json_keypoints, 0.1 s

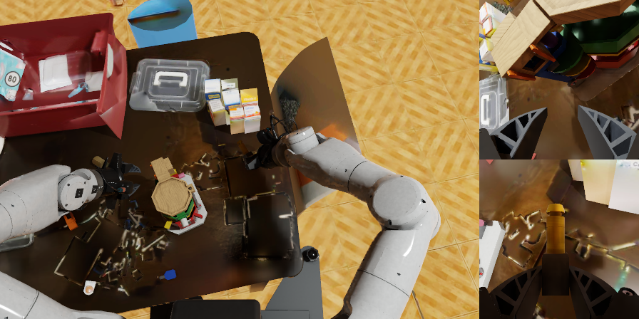R 513 -58 97, 22 53 -82, 59 -74 -32, 24. L 429 271 173, 39 -40 -83, -86 15 -48, 44. Camera 69 -40 1194, 38 2 -92, 1 -100 -1
{"right": {"points": [486.6, -120.8, 195.4, 500.3, -41.2, 104.1, 526.0, -73.9, 90.0]}, "left": {"points": [381.7, 318.2, 272.7, 400.9, 275.6, 157.7, 456.2, 265.8, 188.2]}}

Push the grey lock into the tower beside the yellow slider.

{"right": {"points": [512.9, -71.3, 219.4, 527.2, 3.8, 126.4, 543.5, -7.0, 122.3]}, "left": {"points": [381.8, 318.2, 272.7, 400.8, 275.6, 157.6, 456.3, 265.8, 188.3]}}
